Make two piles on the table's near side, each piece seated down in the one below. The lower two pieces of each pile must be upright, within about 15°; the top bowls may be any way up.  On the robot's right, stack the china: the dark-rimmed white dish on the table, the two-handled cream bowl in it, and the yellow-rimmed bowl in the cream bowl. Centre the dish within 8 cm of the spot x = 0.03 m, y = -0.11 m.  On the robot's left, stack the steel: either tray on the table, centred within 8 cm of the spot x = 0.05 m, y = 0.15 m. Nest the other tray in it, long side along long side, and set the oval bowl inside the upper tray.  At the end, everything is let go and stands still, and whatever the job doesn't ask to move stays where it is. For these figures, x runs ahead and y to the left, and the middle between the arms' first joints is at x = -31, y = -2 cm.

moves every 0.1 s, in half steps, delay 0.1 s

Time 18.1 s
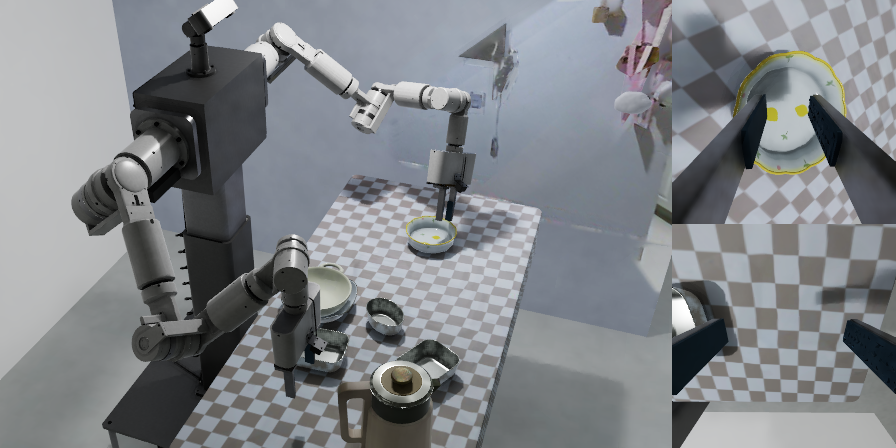C535 R485796534502600499464500407094e433757523 L583807701489590458428464440033e537747769

L507502512
hold
hold
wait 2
L504508500
L511518502
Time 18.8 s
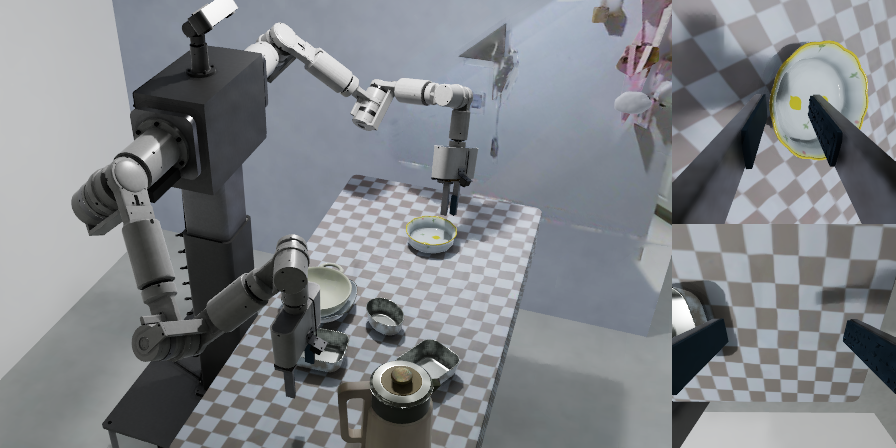C535 R485796534502600499464500407094e433757523 L584808703490590458429464440033e536747773

L508522499
L501522497
L499524496
L496526495
L493524494
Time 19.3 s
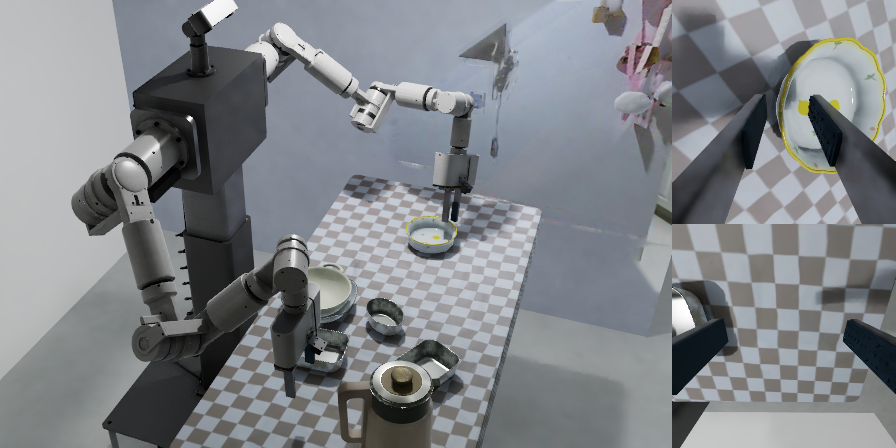C535 R485796534502600499464500407094e433757523 L585814702490590458429464440033e536748771

L492524495
L494518496
L497512499
L500504500500500500466
L500500500500500500466
